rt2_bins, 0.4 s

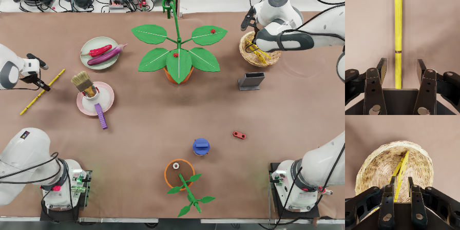R 690 -419 133, 29 -17 -94, 82 -47 34, 24. L 457 726 29, 7 -3 -100, -54 -84 -1, 46. Camera -84 17 1053, 35 1 -94, 0 -100 -1

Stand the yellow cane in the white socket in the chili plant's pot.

0 128 128 128 128 128 128 185 128 128 128 128 128 128 121
